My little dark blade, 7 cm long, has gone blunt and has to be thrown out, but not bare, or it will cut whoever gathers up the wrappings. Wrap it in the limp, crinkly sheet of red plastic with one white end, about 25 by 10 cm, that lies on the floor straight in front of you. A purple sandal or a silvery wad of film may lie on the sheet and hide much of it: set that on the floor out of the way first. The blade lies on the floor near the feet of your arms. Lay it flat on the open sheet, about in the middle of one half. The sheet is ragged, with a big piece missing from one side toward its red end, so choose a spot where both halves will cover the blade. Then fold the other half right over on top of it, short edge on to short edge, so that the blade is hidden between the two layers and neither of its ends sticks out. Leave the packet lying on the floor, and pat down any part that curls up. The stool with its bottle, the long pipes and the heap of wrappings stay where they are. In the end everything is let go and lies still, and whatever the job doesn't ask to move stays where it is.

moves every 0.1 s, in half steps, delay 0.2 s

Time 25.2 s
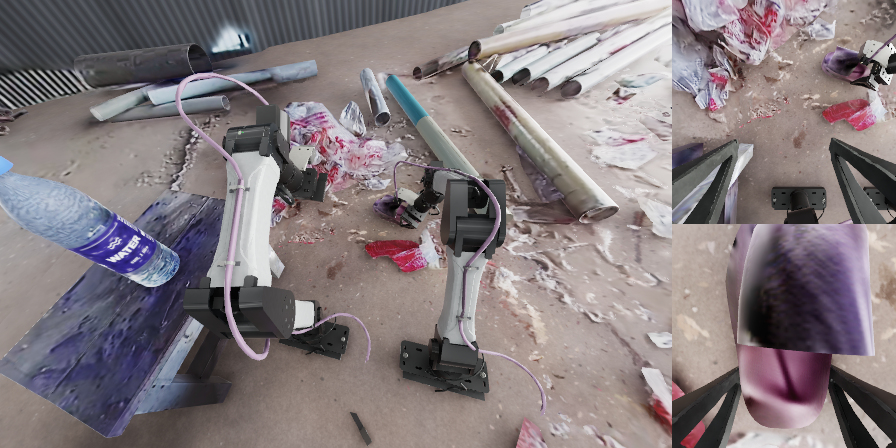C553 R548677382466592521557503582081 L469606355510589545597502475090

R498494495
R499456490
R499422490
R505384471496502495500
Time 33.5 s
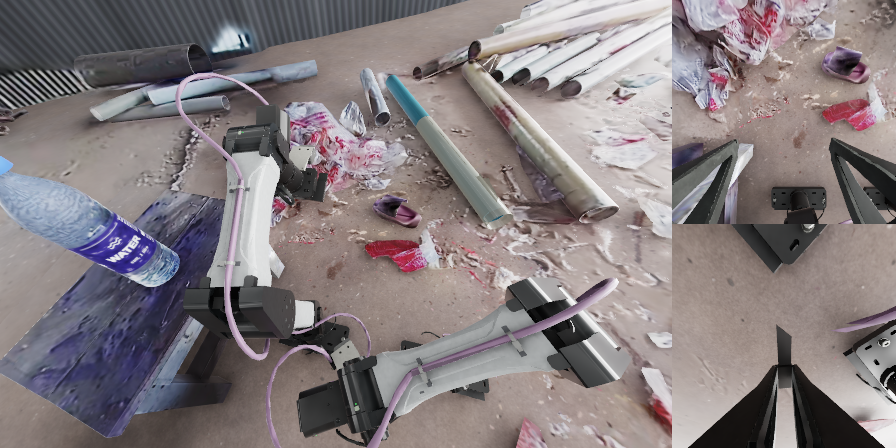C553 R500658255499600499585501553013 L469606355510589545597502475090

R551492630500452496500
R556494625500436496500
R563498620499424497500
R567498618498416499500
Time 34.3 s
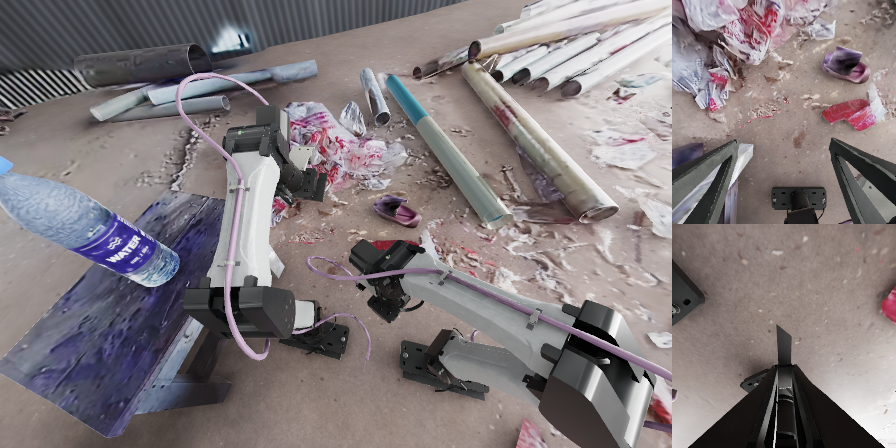C553 R523657297504600496564500577013 L469606355510589545597502475090

R563502636507412508500
R568504637507414508500
R572506637507416508500
R573508635507418508500
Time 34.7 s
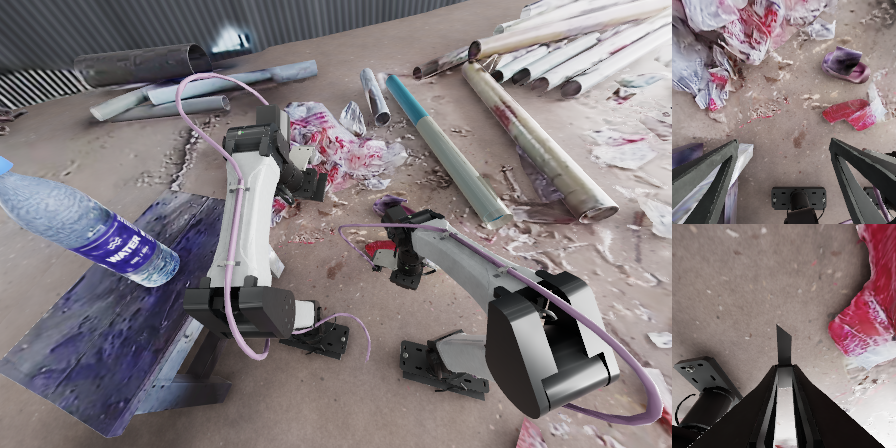C553 R536658315504600495537504593013 L469606355510589545597502475090

R576510634507422508500
R579512634508422507500
R567510618506432506500
R556510600506440506500
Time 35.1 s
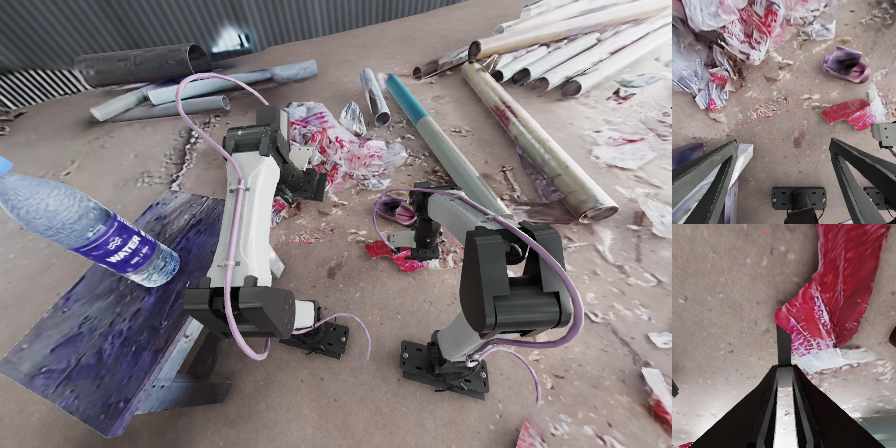C553 R550660335503600496507504600013 L469606355510589545597502475090

R529506562504456505500
R510504535502470505500
R498504515500480504500
R495504513500488504500
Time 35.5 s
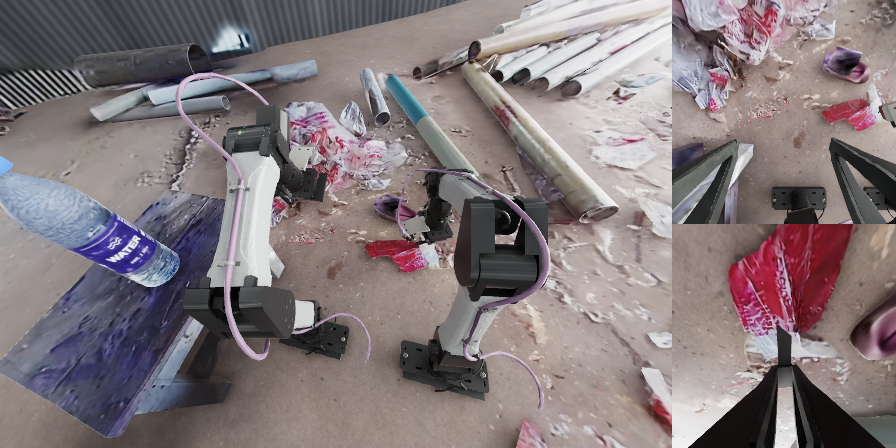C553 R557661346503600498486502599013 L469606355510589545597502475090

R496504511500492504500
R496504511500494504500
R495504509500496504500
R494504506
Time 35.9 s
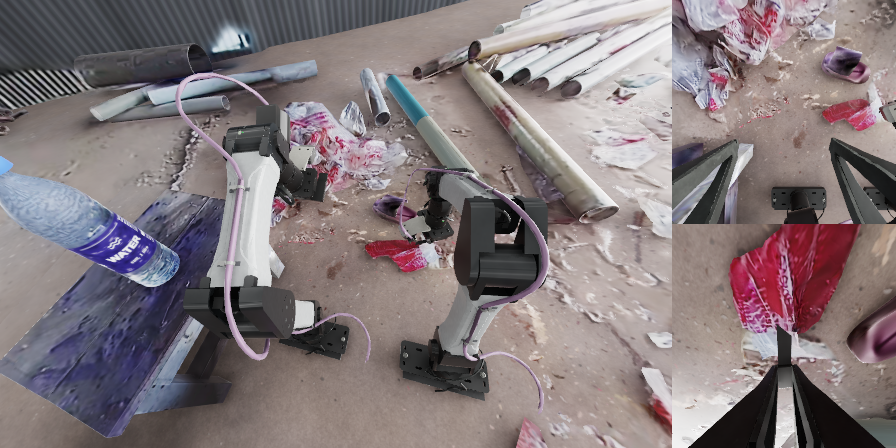C553 R558661347503600499481502598013 L469606355510589545597502475090

R494502503
R496500503
hold
hold
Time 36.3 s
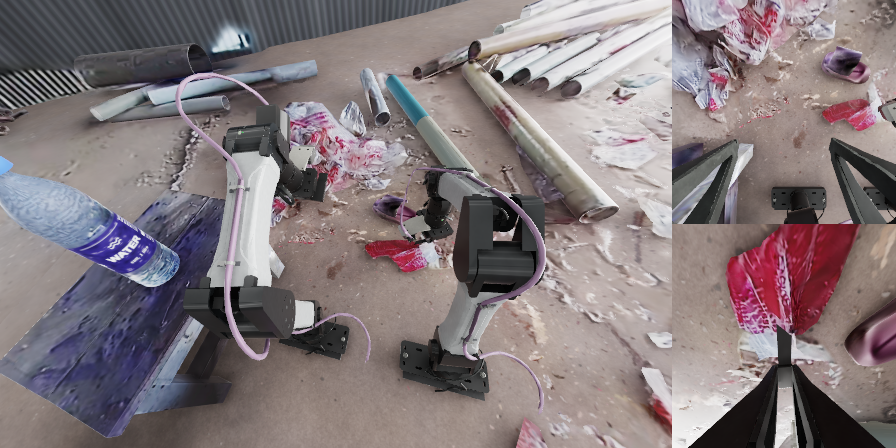C553 R557662348502600498480502598013 L469606355510589545597502475090

hold
hold
hold
R500518500
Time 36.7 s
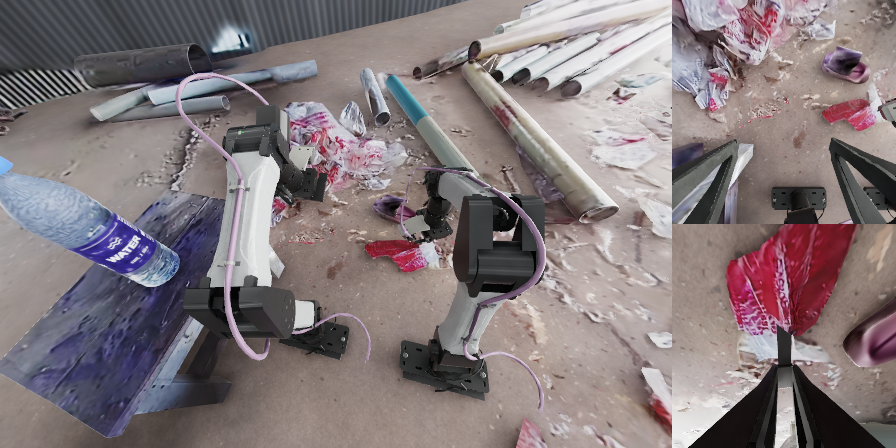C553 R557662348501600499480502598013 L469606355510589545597502475090

R500536500
R500548500
R499554497
R499550497
R498544499
R498532499
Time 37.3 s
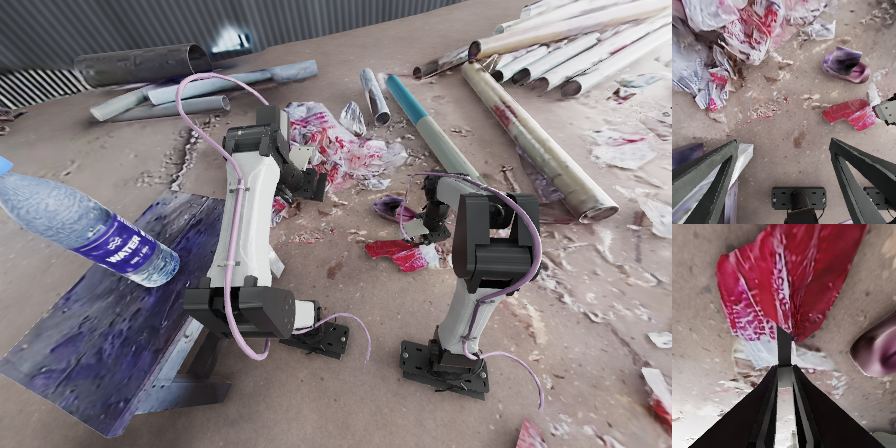C553 R557668348501600498480503598013 L469606355510589545597502475090

R499522497
R499514497
R498512495
R498512492
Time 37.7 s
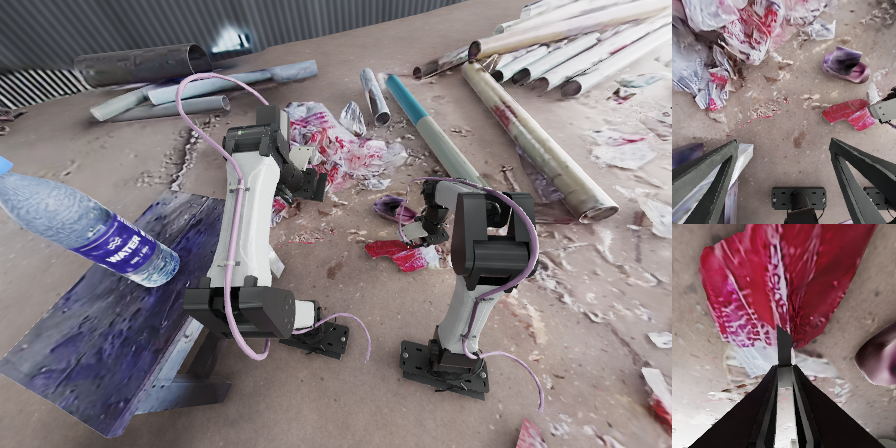C553 R557670349501600499480501598013 L469606355510589545597502475090

R499512490
R498510492
R498506495
hold
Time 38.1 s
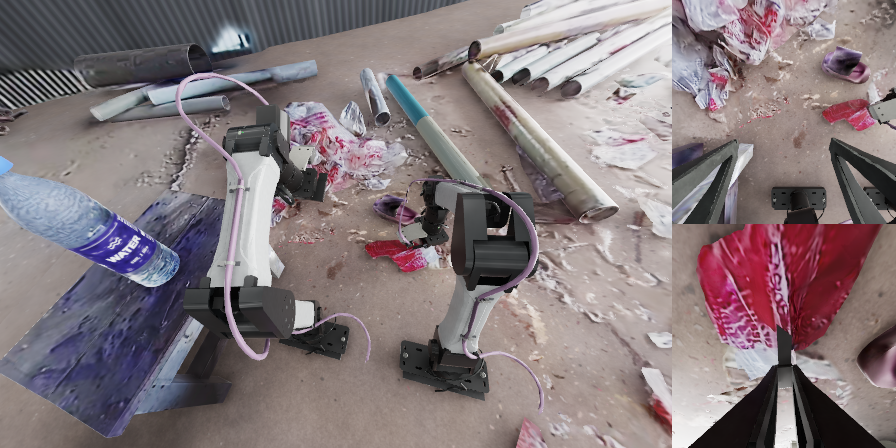C553 R557672348501600498480502598013 L469606355510589545597502475090

hold
R500500500500502500514
R503500499499504502510
R503468499499514502506
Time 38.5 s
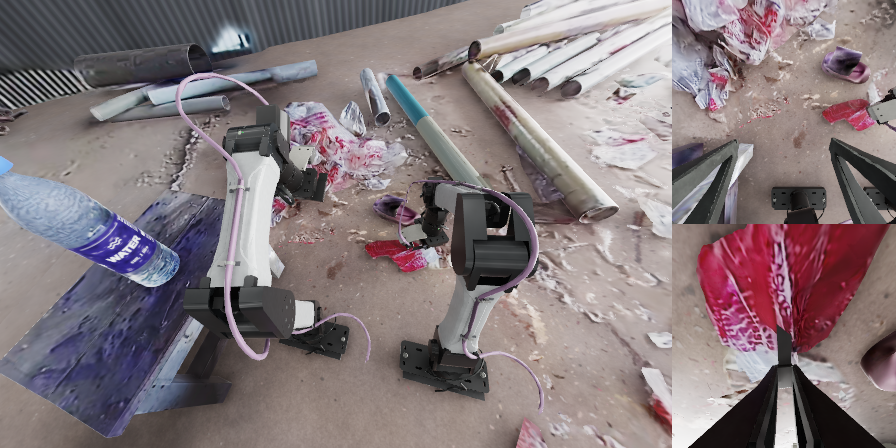C553 R557672347501600499480502598017 L469606355510589545597502475090

R500436500499526502500
R478422502500548500500
R456416505503566499500
R421438497503582499500
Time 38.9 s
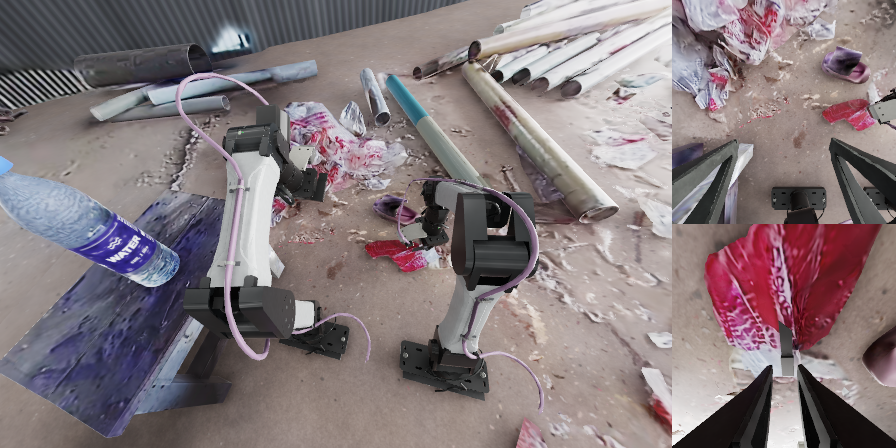C553 R557668348501600497490503599024 L469606355510589545597502475090

R395456496502590501500
R383472496503596499504
R383478501503602499500
R381480507504604500505
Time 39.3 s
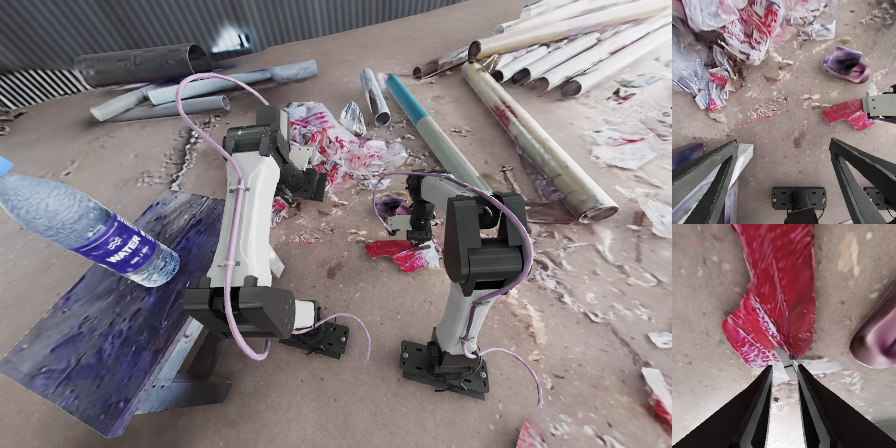C553 R542664347501600496526504597025 L469606355510589545597502475090

R382484510504606500500
R386496512504608500500
R388506508502608501500
R420526508502600501500
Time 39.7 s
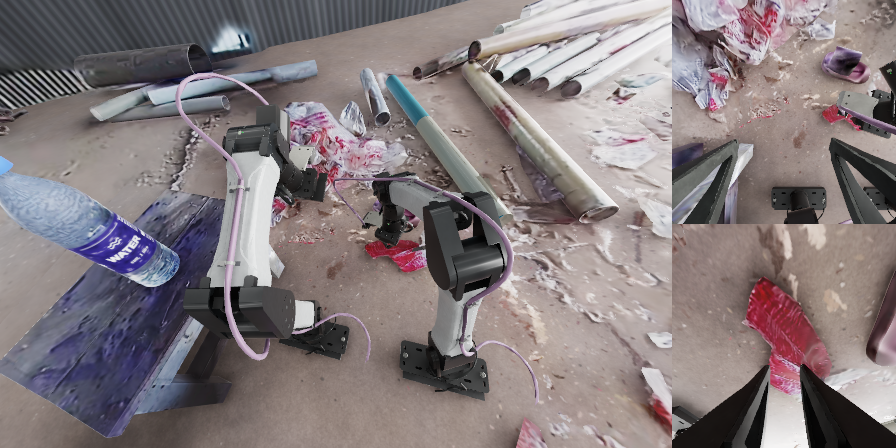C553 R522663346502600497565501576029 L469606355510589545597502475090

R445538513504592500500
R475528516504566500500
R488516516506542501500
R496504511504522500500
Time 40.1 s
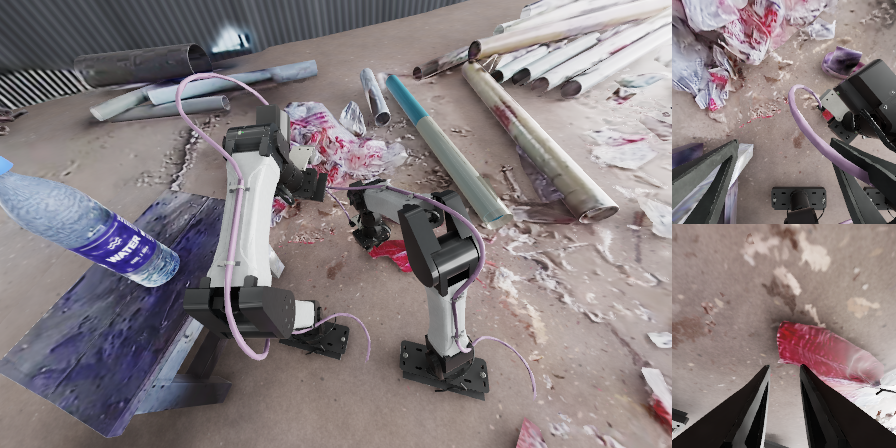C553 R511668345502600496591500542029 L469606355510589545597502475090

R497500510504512500500
R497500510504506500500
R498500508
R498500508
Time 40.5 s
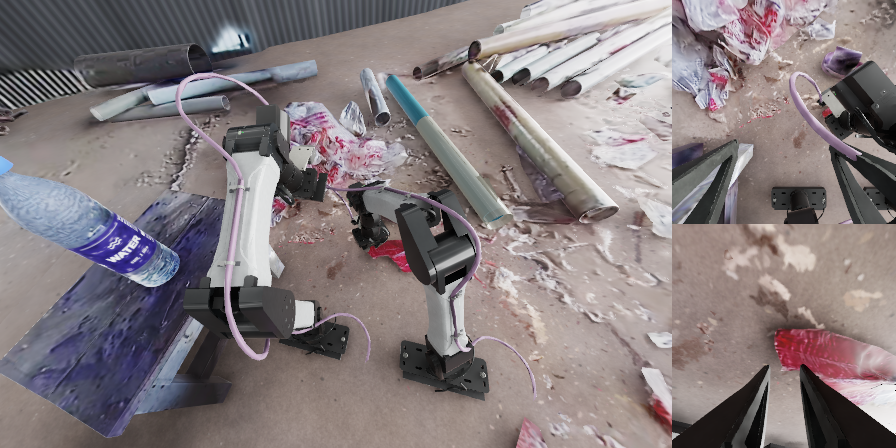C553 R511669346501600496594500534029 L469606355510589545597502475090

R500500504
hold
hold
hold
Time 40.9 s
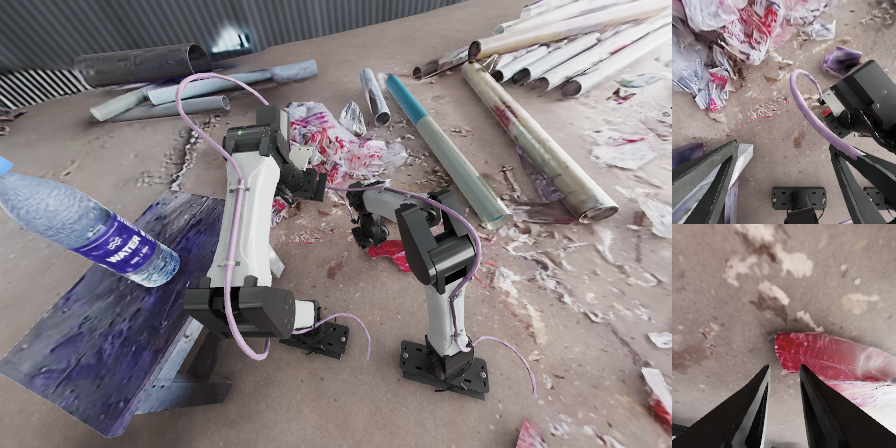C553 R511669347501600498594500533029 L469606355510589545597502475090

hold
R499514497
R497528496
R497536496
R496536500
R495524504
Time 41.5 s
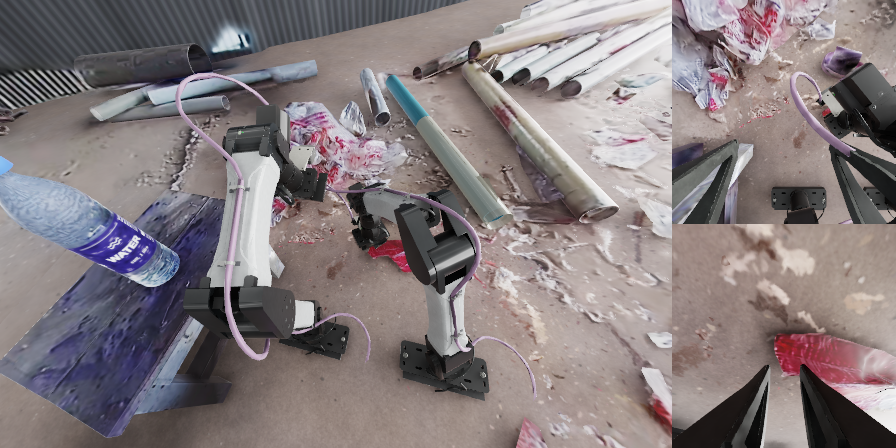C553 R511672346501600497594500533029 L469606355510589545597502475090

R495512504
R498504503
R496504503
R496504503
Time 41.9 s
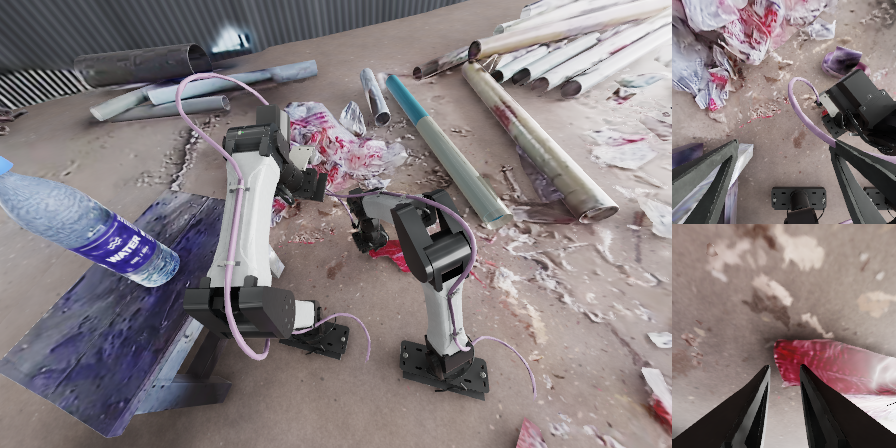C553 R511675346501600497594500533029 L469606355510589545597502475090

R496504503
R498504503
R499504502
R499504502
R499502502
R497502501500498500495
R497502501500498500495
R499502502500498500495
R498502499499498502495
R498502499499498502495
